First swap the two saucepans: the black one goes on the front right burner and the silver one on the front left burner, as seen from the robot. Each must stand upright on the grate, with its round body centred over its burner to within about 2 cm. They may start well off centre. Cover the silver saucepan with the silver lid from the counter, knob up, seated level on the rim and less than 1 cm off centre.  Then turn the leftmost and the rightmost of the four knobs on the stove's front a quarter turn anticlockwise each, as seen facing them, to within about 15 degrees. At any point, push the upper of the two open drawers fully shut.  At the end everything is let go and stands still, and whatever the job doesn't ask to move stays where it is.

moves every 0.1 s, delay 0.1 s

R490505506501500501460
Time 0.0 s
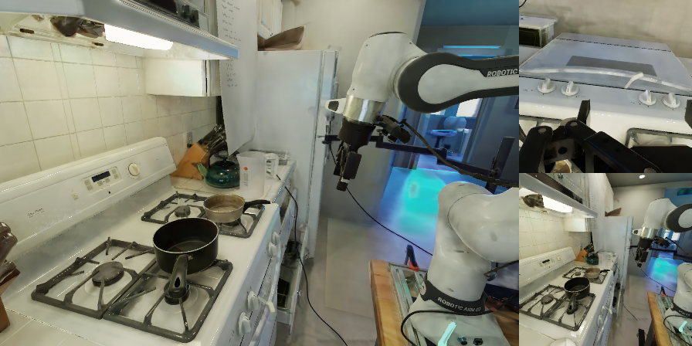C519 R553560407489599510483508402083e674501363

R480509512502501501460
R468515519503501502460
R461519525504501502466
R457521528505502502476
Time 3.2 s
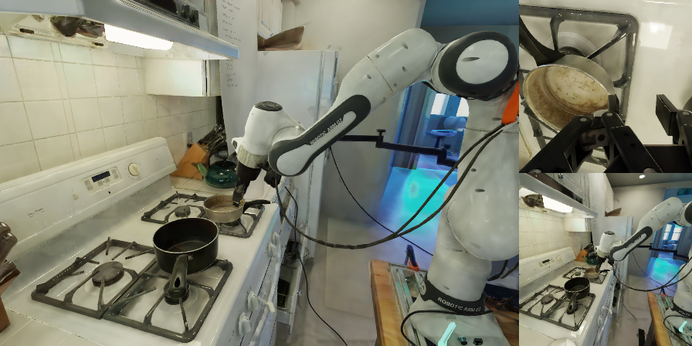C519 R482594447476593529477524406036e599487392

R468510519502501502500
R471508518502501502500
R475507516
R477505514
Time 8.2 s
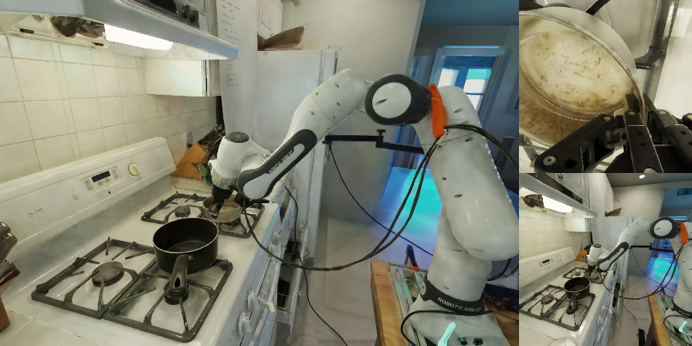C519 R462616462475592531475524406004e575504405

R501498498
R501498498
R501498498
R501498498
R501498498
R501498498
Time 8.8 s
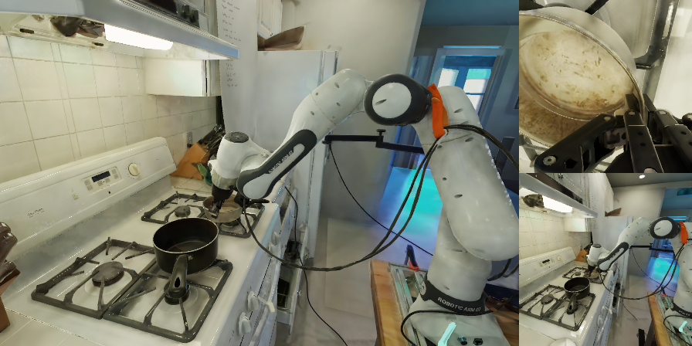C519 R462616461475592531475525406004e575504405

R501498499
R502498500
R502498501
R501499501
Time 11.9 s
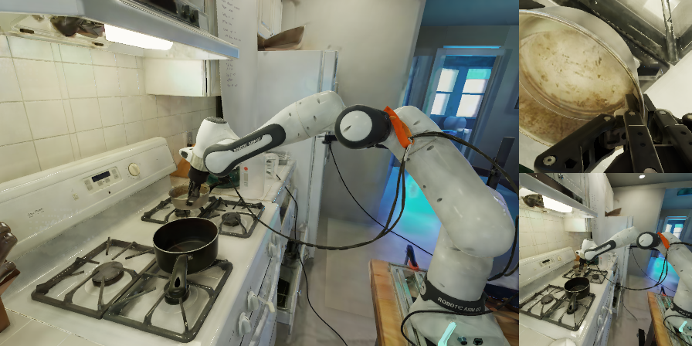C519 R434611472466593512531523408004e564526419

R476508514500488504496
R479507512499490504496
R482505511499492504496
R486503511500494504496
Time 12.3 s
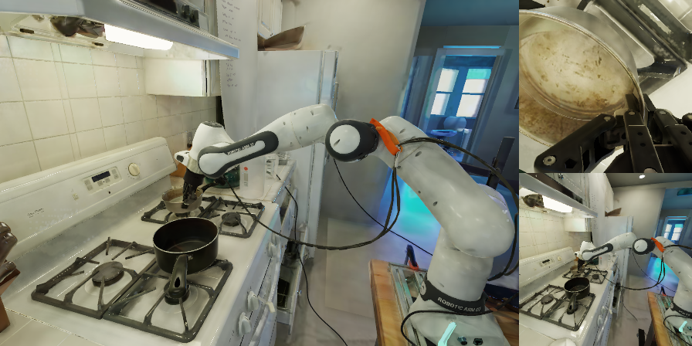C519 R429615473466593508539522411004e561535422

R488502511500495504496
R490502510500496504496
R491501508500496504496
R492503507500497504496
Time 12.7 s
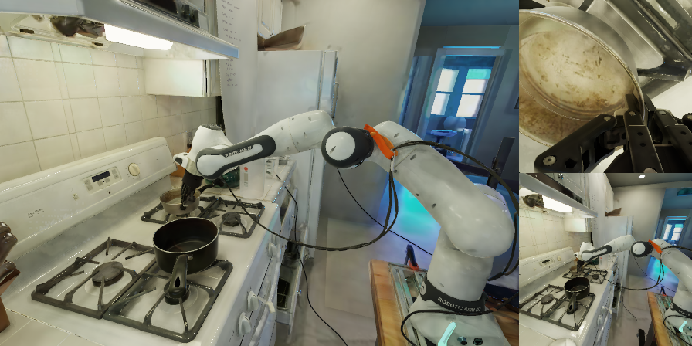C519 R428617475464593508541523412004e559539422

R494504506500497503496
R494504505500497503496
R495503505500498503496
R495503504500498503532
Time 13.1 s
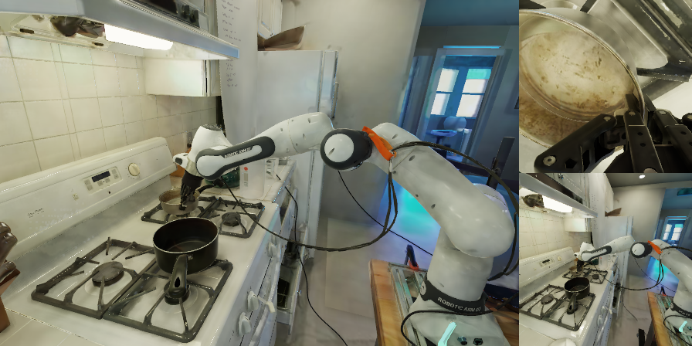C519 R427617475464593508542523412004e559540423

R496503504500498503532
R496503504500498503531
R496503504499498503521
R496503504499498503512
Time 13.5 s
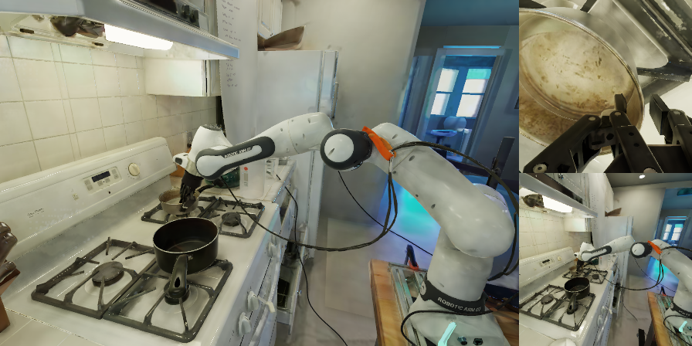C519 R427617475464593508542524412033e559540423

R496503504499498503500
R496504504499498502500
R496504504
R497504504
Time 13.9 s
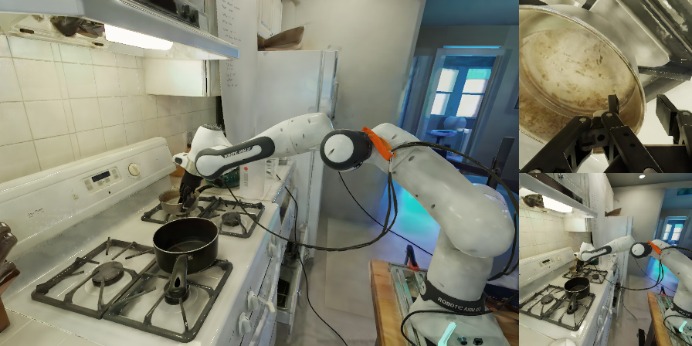C519 R426617475463593507543524413037e559540423

R498503504
R499502503
R499502502
R500502502
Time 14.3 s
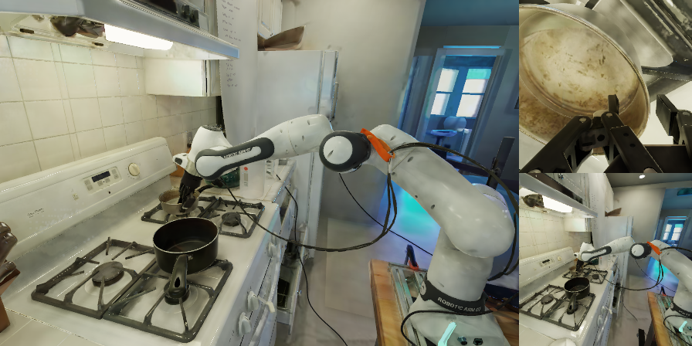C519 R426617476463592507542524413037e559542423

R500502502
R500502502
R500502502
R500502502
R500502502
R500502502
R500502502
hold
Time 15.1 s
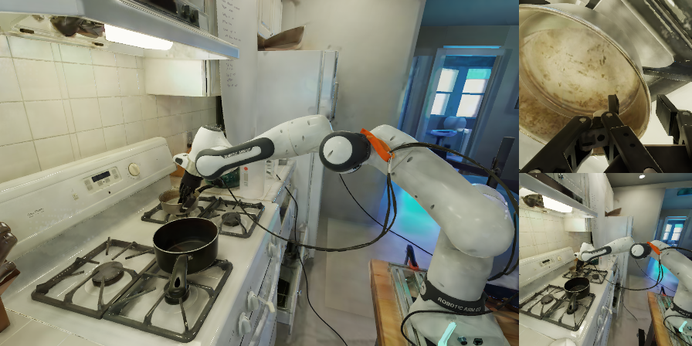C519 R426618476462592506543524413037e559542423

hold
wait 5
R501488497
R502477495
R505458486500502500500
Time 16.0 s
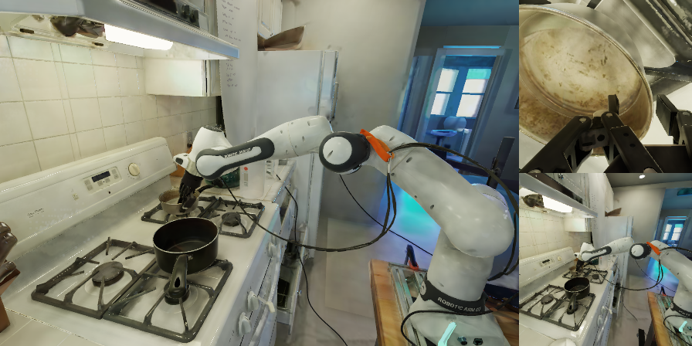C519 R425617476461592506543524413037e559541423

R510442479500503499500
R515448466499507498500
R520461457499512496500
R523477451498515495500
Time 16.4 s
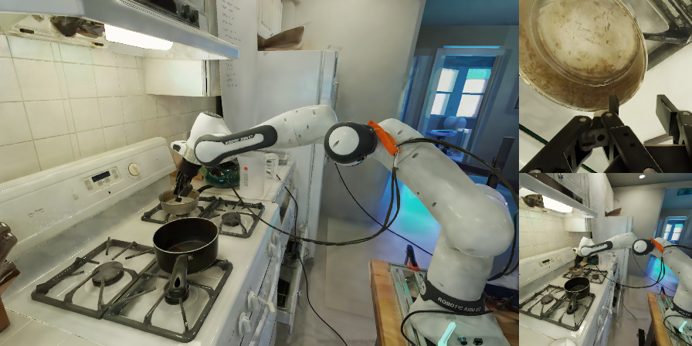C519 R424601469459591506540524411037e561533420

R525488450498517495500
R526493453499518495500
R526494457500519496500
R525493458501520497500
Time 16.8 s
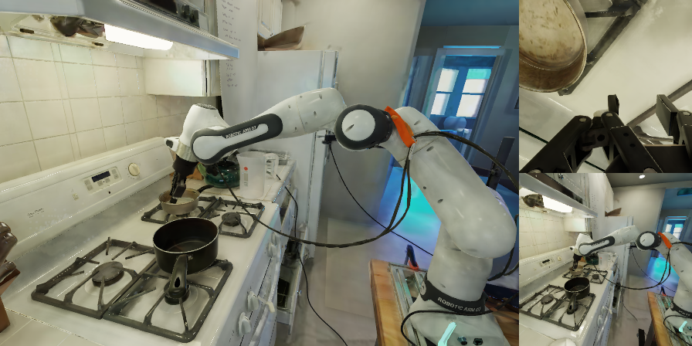C519 R426598452465593507529518406037e563522413

R524492459501520498500
R524491460502520498500
R524491461502519498500
R524492461502519499500
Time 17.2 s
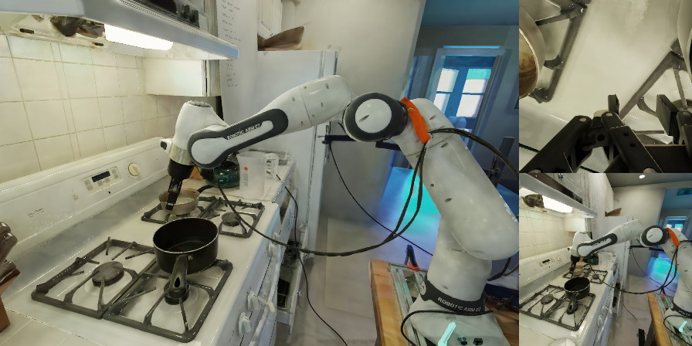C519 R429596437469594509514514402037e565515406

R524493462502520498500
R524495462502520498500
R524495462502520498500
R525496462501520497500
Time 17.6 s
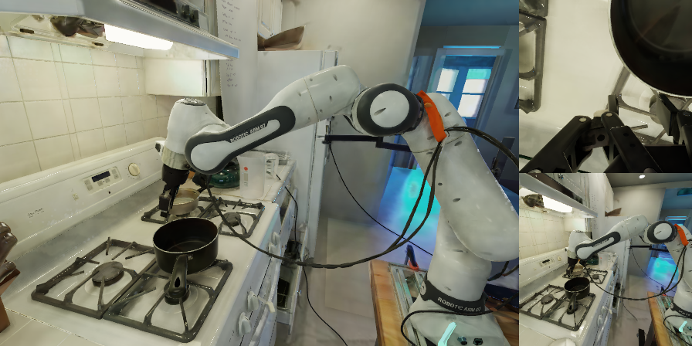C519 R431595423472595512498512401037e566510399

R525496462501520497500
R525496463502520497500
R524497463502519498500
R523497465502519498500
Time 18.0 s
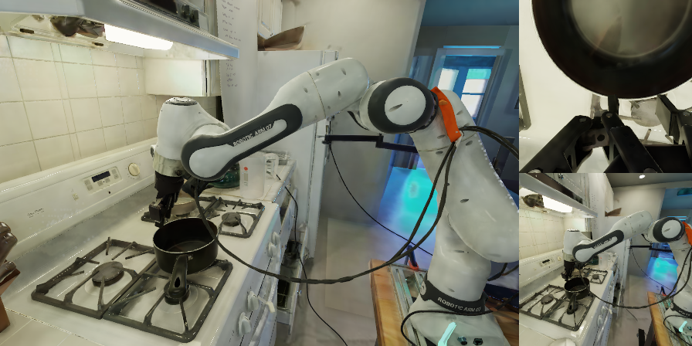C519 R434594409476596514484510402037e567507393

R522497470502518498500
R520497477502516498500
R518497487503513499500
R516498492503511499500
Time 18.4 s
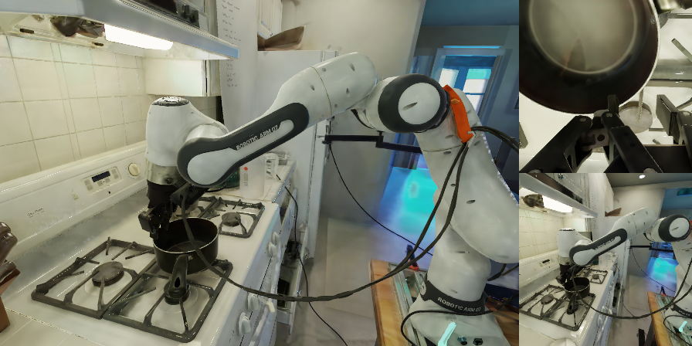C519 R437594395480597515470508405037e567506388

R516498495503510499500
R515498497503510499500
R514498498503509499500
R513497498504508499500
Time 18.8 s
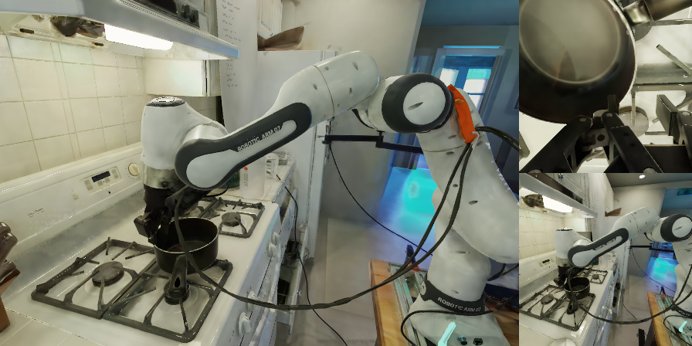C519 R438594392482597515465508407037e568505386

R512497501504507500500
R512496501504507500500
R512496502504507500500
R512497502504507500500
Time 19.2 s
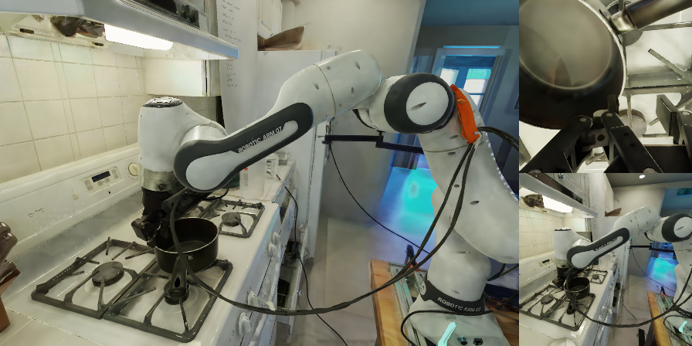C519 R439594388483597515462508408037e568505385

R511497504504506500500
R511497506504505500500
R511497508504504500500
R511497509504504500500
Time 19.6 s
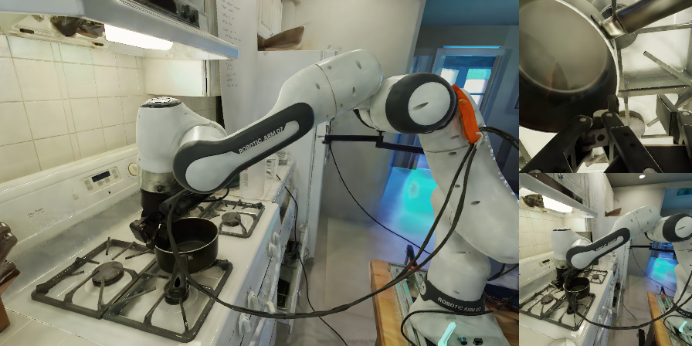C519 R439594387483597515460508408037e568505384

R511497509504504500500
R511497509504504500500
R511497509504504500500
R511497509504504500500
R510497507503503500500
R508498504502502500500
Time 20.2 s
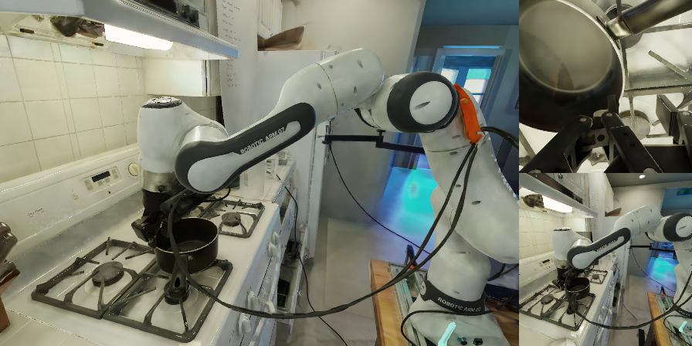C519 R441594389483597518458510410037e568504384

R505499502
R502500501
hold
hold
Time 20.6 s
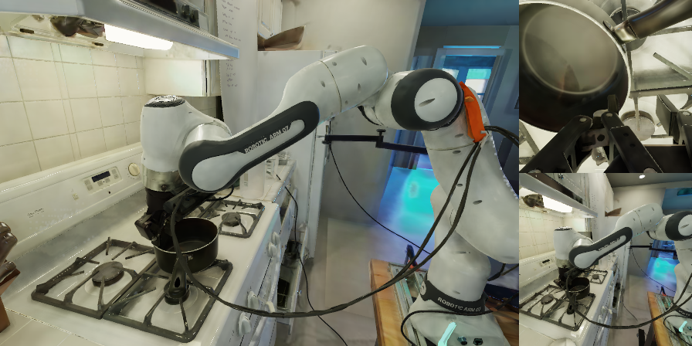C519 R442593389484597519458510410037e570503384

hold
R498509502500501499500
R497518504
R494529506500502499500
R491537507
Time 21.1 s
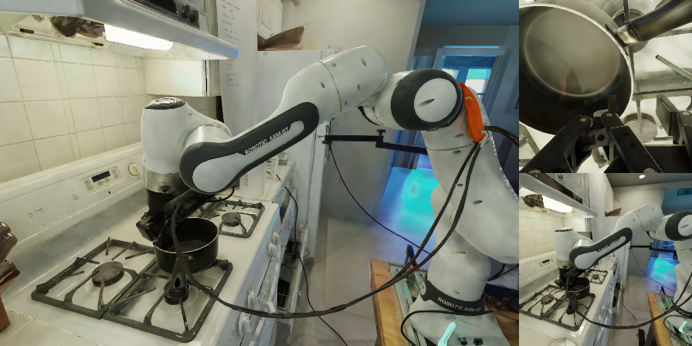C519 R443596390485597519457511411037e569504384

R489535506
R486532504
R485527503
R485523502
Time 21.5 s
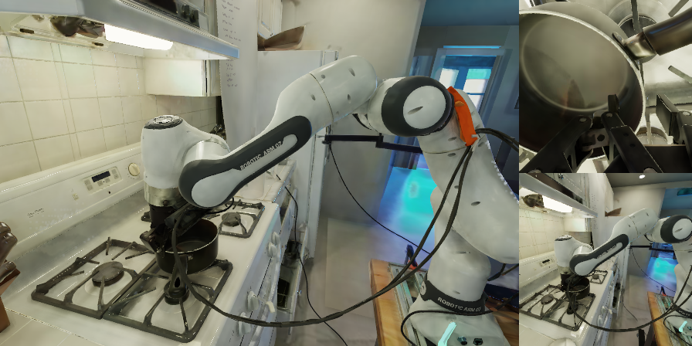C519 R443605392488597520456513411037e566507384

R485520502
R486517501
R486515501
R486513500
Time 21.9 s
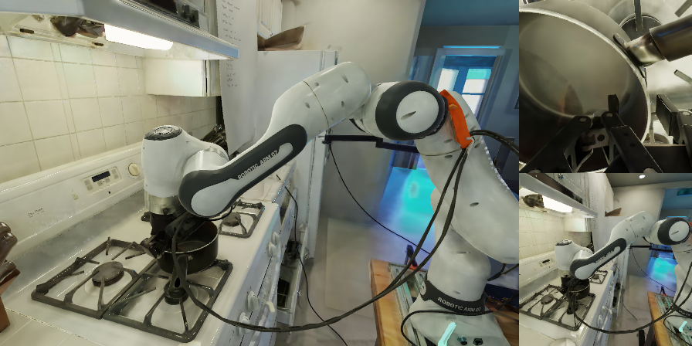C519 R442609393488597520456513411037e564509385

R486512500
R486511500
R487507500499500502463
R487504499499500502463
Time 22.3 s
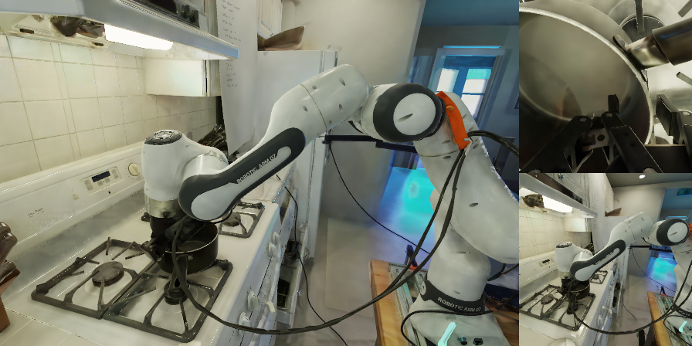C519 R442611394488597520456513411034e564509385

R487502499499500502466
R487502499499500502476
R488503499499500502486
R489504500499500502494
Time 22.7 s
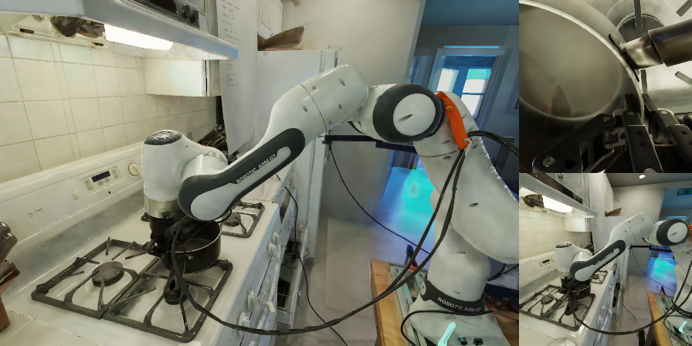C519 R442611393487597520455513411005e564509385

R489503500499499502495
R489504500499499502495
R489504500499499502495
R489503500
R489503500
R489503500
R489503500
R489503500
R489503500
R489503500
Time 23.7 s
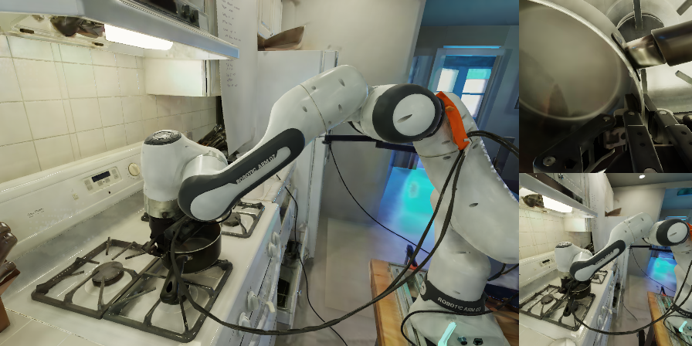C519 R441611393487597520455512411005e563510385

R492503500
R493503500
R494503500
R495503500
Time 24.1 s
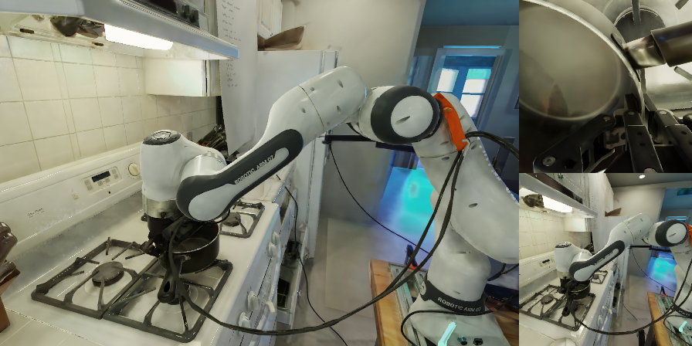C519 R440611394486597520455512411005e563510385

R495503500
R496503500
R497491503
R498478506500499500495
R506464522
R514452538500498499495
R522457548500497498495
R529466550499496498495
R533478546499496497495
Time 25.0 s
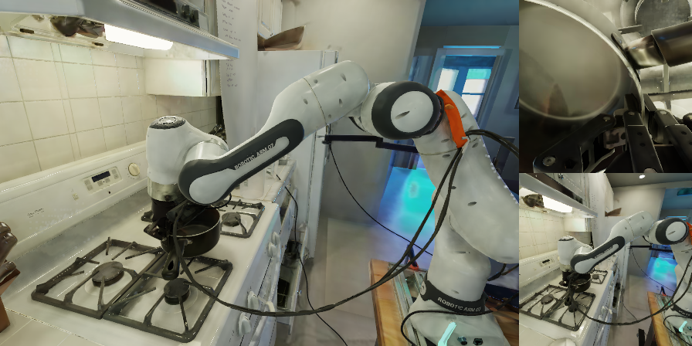C519 R441602406485597521455512411005e566508388

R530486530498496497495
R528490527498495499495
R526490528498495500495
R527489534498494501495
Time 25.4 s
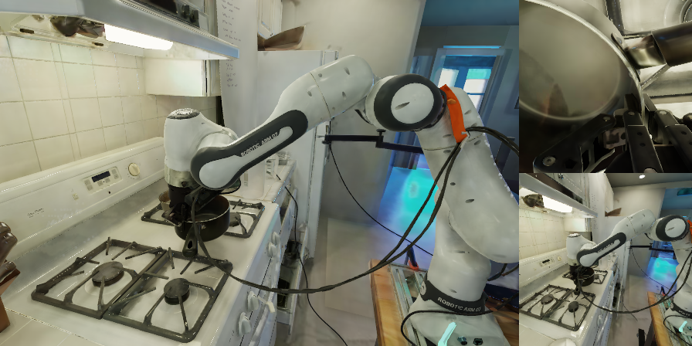C519 R447602418487597521458513410004e570504392

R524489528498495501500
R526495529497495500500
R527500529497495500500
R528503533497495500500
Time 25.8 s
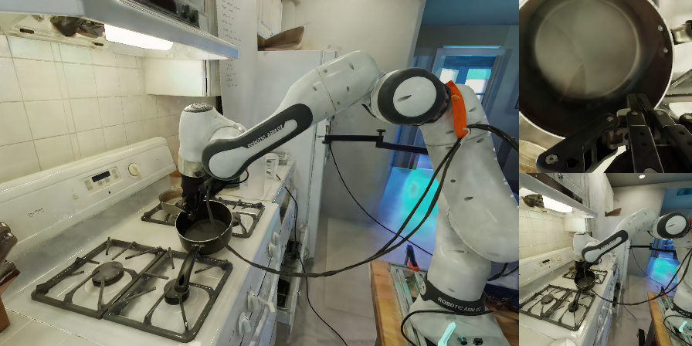C519 R451599428486597521460513409000e573502394

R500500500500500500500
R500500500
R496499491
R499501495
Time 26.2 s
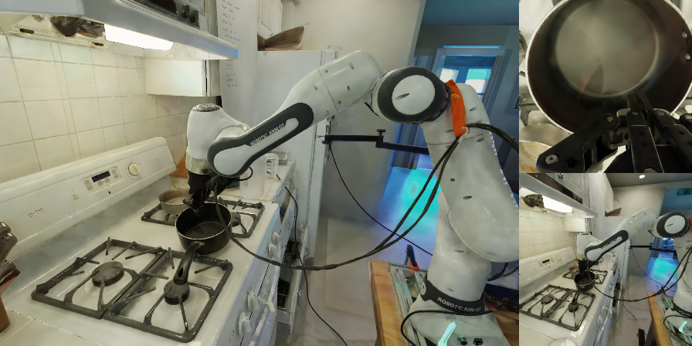C519 R453599433485597520461513409000e574501396

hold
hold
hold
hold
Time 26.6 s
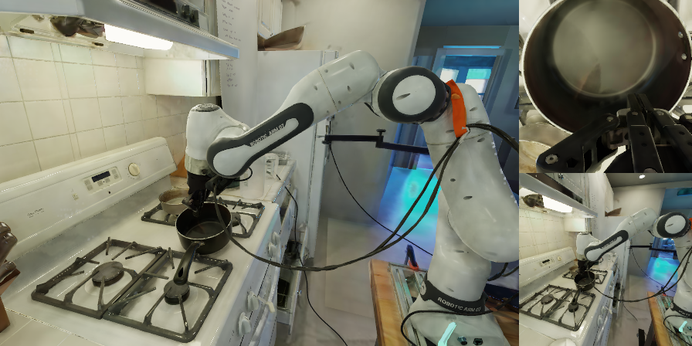C519 R453599433485597520461513409000e574501396

hold
R497502494502503500536
R494504490503505499536
R487506482507510499533
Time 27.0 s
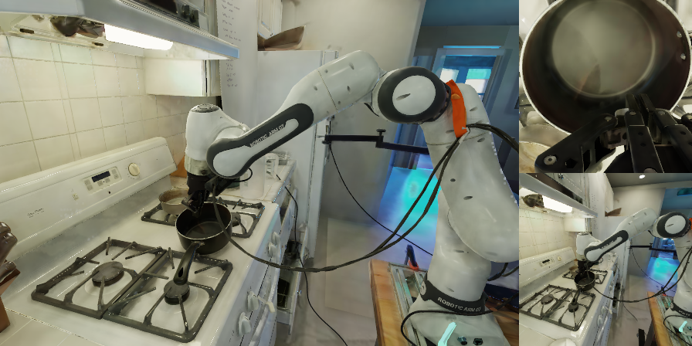C519 R453600432486597521459514410007e574502395

R484508477509513499524
R485507480508512499515
R486507483507511498506
R489505489507510498500
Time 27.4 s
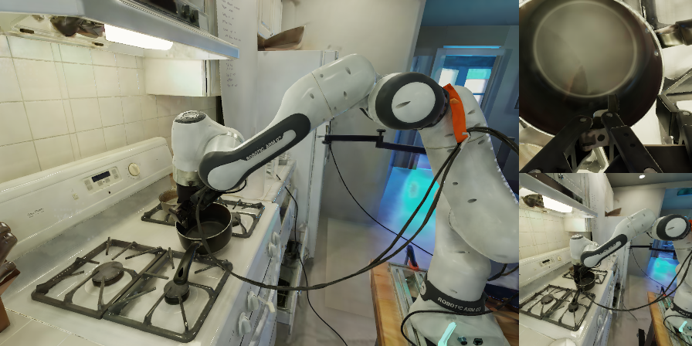C519 R449602425488595529450520416036e570504391

R490503494506509498500
R492502496505507498500
R494502497504507498500
R495502498504506498500
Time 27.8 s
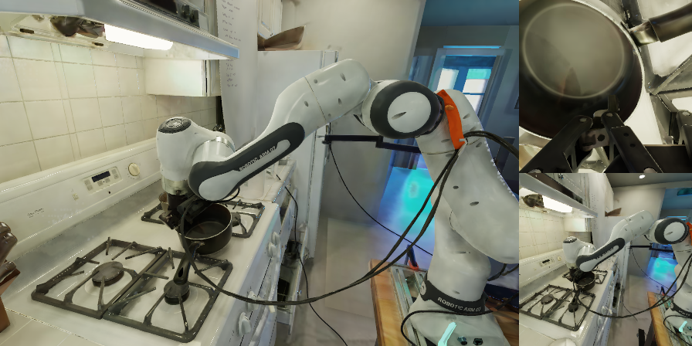C519 R445604421491593536443525422036e565508387

R495501497504506499500
R496501496504505499500
R497501496504505498500
R497501497503504498500
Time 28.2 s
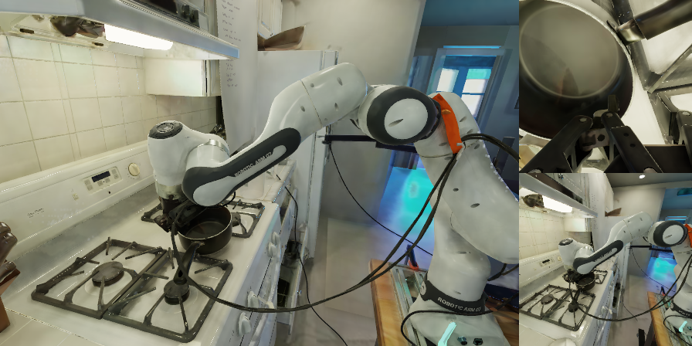C519 R444604419493592539439527425036e563510386

R498501499502503498500
R500500502502502498500
R501499504
R502499504
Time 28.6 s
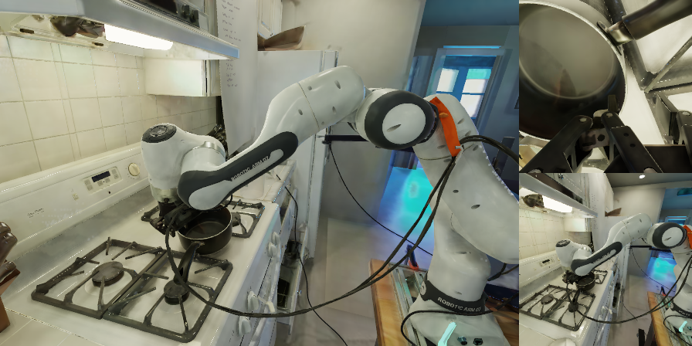C519 R443605418493591540438528427036e562511385

R502499503
R503499502
R503499502
R503499502
R503499502
R503499502
R503499502
